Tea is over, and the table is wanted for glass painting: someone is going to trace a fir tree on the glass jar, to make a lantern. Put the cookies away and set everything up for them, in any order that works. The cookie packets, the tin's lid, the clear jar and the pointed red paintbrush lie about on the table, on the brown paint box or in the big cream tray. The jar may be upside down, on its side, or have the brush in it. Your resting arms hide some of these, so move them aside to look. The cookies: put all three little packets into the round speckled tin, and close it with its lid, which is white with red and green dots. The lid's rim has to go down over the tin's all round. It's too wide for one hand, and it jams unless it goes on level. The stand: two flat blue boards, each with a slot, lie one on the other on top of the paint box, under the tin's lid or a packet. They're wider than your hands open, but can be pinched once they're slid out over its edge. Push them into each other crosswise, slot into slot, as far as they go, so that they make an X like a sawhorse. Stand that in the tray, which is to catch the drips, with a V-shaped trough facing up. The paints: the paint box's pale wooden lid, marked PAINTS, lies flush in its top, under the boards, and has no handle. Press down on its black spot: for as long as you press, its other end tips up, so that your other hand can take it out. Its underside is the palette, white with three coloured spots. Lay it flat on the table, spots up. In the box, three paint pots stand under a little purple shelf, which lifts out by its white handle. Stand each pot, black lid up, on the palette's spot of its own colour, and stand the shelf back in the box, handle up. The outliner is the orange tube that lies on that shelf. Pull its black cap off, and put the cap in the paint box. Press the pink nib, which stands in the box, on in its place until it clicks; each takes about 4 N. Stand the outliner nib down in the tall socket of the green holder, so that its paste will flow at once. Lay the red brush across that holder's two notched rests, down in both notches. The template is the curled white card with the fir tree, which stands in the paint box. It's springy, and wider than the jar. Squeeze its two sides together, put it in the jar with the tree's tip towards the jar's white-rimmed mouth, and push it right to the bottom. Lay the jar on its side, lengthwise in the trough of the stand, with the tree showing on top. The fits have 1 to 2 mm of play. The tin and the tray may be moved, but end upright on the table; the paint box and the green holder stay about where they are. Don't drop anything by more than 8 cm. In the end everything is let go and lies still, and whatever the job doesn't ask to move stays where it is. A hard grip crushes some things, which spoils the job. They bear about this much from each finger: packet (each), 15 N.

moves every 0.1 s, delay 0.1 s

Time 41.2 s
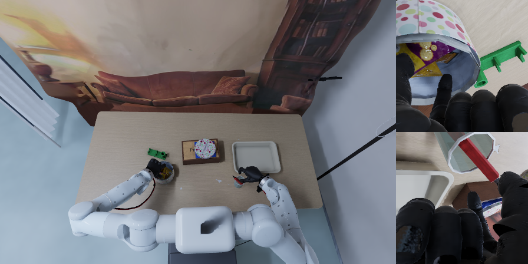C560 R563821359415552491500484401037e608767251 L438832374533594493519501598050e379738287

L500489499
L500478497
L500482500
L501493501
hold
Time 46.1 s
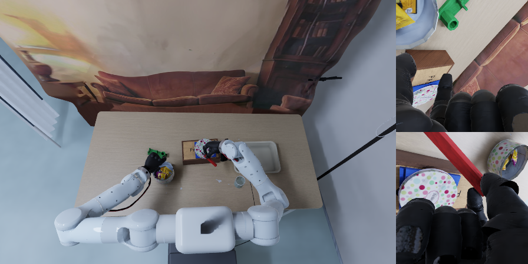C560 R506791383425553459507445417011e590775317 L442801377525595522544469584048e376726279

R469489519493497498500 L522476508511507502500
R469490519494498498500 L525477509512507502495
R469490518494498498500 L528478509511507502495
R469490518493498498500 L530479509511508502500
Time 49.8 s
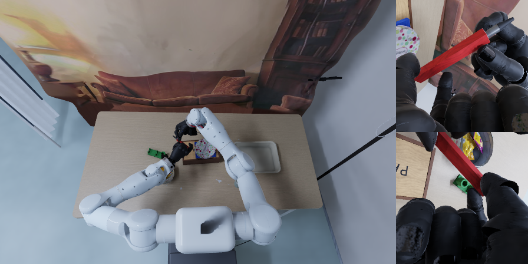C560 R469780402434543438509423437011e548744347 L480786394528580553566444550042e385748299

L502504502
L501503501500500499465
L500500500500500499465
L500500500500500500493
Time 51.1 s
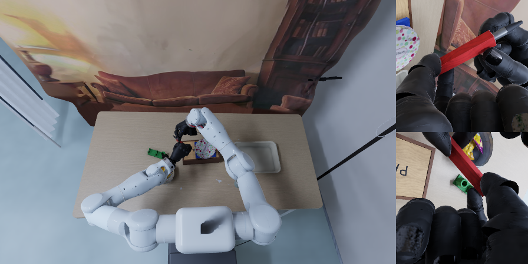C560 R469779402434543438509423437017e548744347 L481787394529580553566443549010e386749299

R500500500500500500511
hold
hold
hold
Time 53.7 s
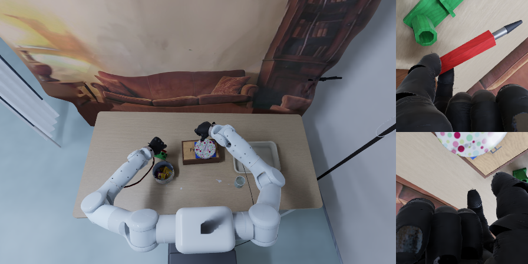C560 R504793412454585474530487405028e589761332 L437821406524597497537494593010e387749302

R517512499512494498500 L475518510489494499500
R515512498511496498500 L476516509491494500500
R515512498511495498505 L476517509490494500500
R516512499512494498505 L475519509488494499500
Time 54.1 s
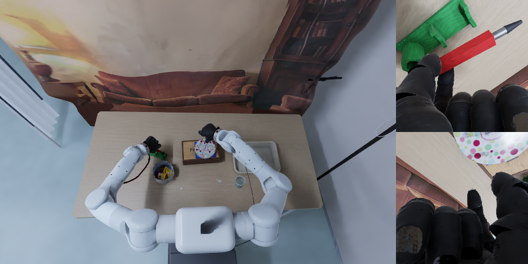C560 R510796413457589487537504407030e597762326 L428828409527595484530508595010e390751307

R516512499510496499500 L476516509490494500500
R517514498512495499500 L486508506495497501500
R521516499515493498500 L497502502
R515514497508496498500
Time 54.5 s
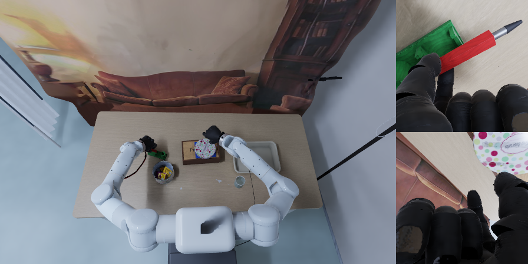C560 R518800414459591502544522413032e603763320 L421832411528593477525516595010e393752311

R513512498507497498500
R514509500511496499500
R516513499510496498500
R509510499505498499500
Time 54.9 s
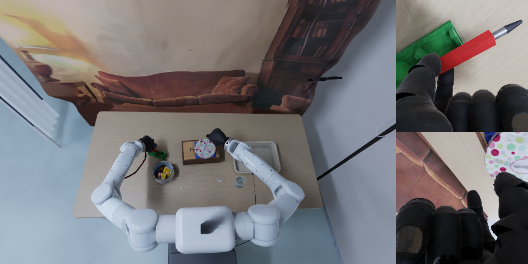C560 R524804414461591513550533420032e607762316 L421833411528593476525517595010e393752311

R507507499503499500500
R508506500505498499500
R510508500505498499500
R508507500504499499500
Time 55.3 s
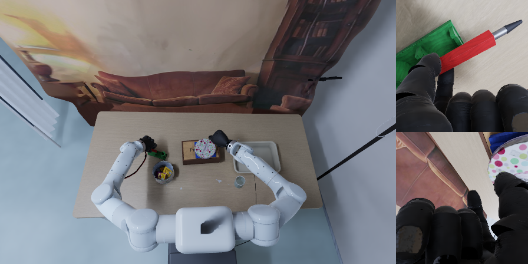C560 R526806415460590518552538424032e609762314 L421833411528593476525517595010e394752311

R508507500504499499500
R506506499504498500500
R508507500504498500500
R505505500
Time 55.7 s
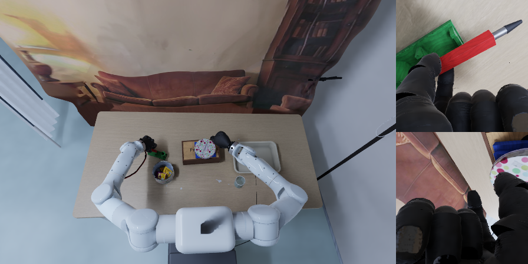C560 R529807415460589523555543428032e610762313 L421833411528593476526517595010e394752311

R503504499
R500502499
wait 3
L501506500
L502512500500500502500
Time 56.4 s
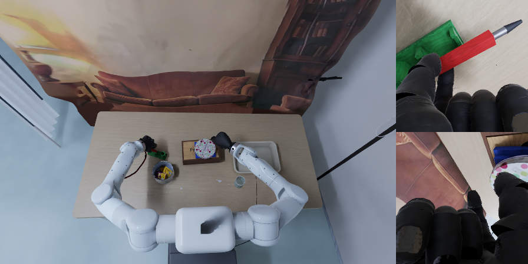C560 R530808415460589523555543428032e610762312 L422833411527593476526517595010e394753312

L501516500
L500516499
L498512499
L498510499
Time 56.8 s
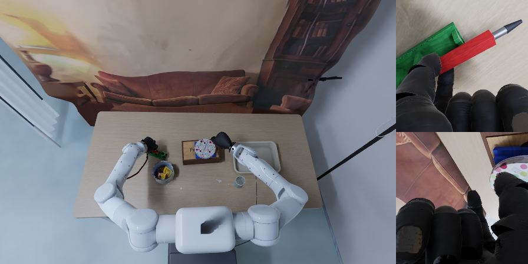C560 R530808415460589523555543428032e610762312 L422839411526594476526517595010e396755313

L499505500500499500514
L499503500500499500514
L499501500500500500506
hold
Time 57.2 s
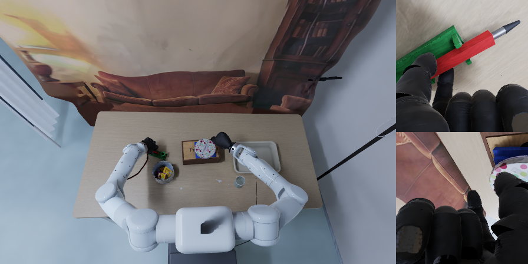C560 R530808415460589523555543428032e610762312 L422840411526594476525517595017e396755313

hold
hold
L500492500
L500483499
L499477501
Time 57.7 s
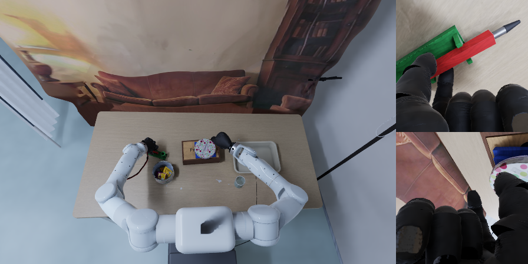C560 R530808415460589523555543428032e610762312 L422837411526594476525518595017e395754313

L499476501
L500485501
L499495501
L499500499
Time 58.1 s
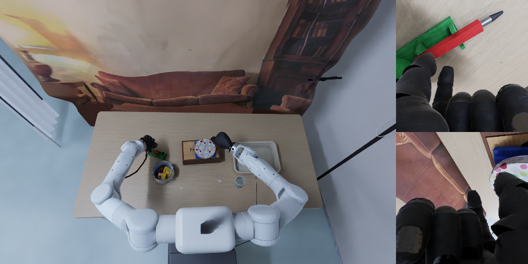C560 R530808415460589523555543428032e610762312 L422831411526594476525517595017e393752311

hold
R499499499500495499500 L513495500503501499500
R498499498500490499500 L527490500507503499500
R500498501500489500500 L533488500508504498500
R501498502500489500500 L533489499508504498506
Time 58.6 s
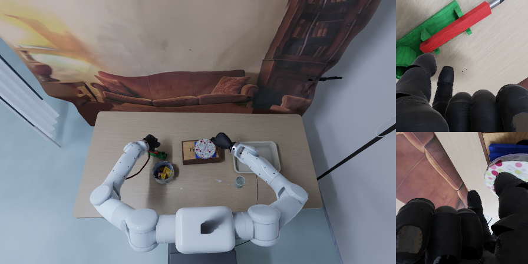C560 R529808414458589518563542435032e610761314 L431828412527595483528509595017e392752310

R500498501500488500500 L533488500508504498506
R499498501501489500500 L532489499507504498500
R501499502501495499500 L531488499508504498500
R501499502 L534488499509505498500
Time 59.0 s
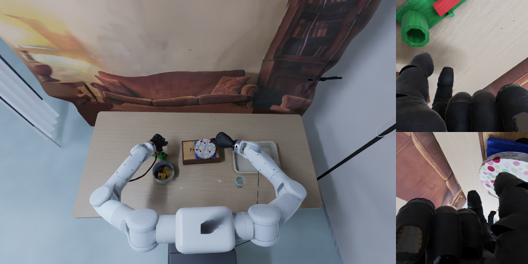C560 R528808414456589512571543444032e609759317 L443823412528596493533498594022e392753309

L532489499508504498500
L533490499507504498506
L535489499508504498506
L534489499508504498500e507511499
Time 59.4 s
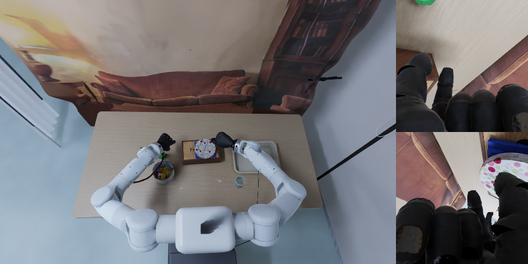C560 R528808414456589512571543444032e609759317 L456818413530595503538485591026e394755308

L533489499508504498500e508512500
L534488500508504497500
L533488500508504498500
L533489499508504498506
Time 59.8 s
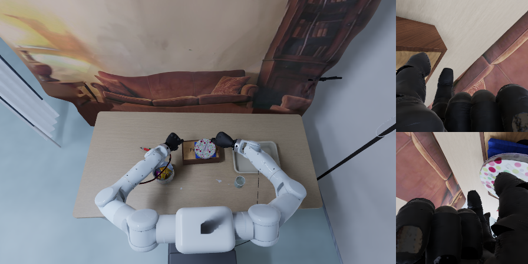C560 R528808414457589512571542444032e609759317 L469814413532594512543474586026e396759309

L533489499508504498506
L530491499507504498500
L519494499504503499500
L515495499503502499500
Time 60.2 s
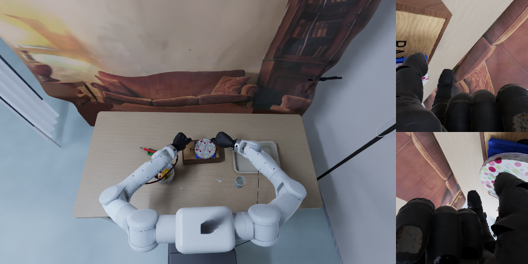C560 R528808414457589512571543444032e609759317 L480810413535592519547465581031e400761311

L516494500504501499500
L517494500504502499500
L513496499503502499500
L509496500
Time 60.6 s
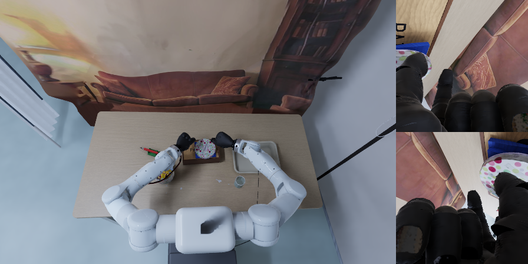C560 R528808414457589512571543444032e609759317 L486808413536590523548461578031e401763312

L508497500502501499500
L508497501
L507497500502501500500
L507497501
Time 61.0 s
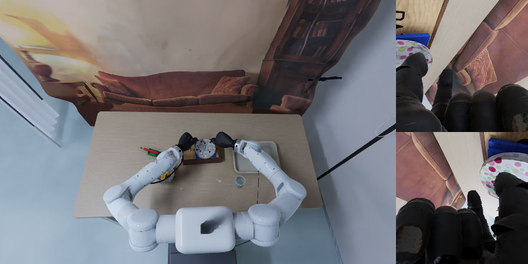C560 R528808414457589512571543444032e609759317 L489807413537590525549459577031e403764313

L506497500502500499500e504506499
L504498500e503505498
hold
hold
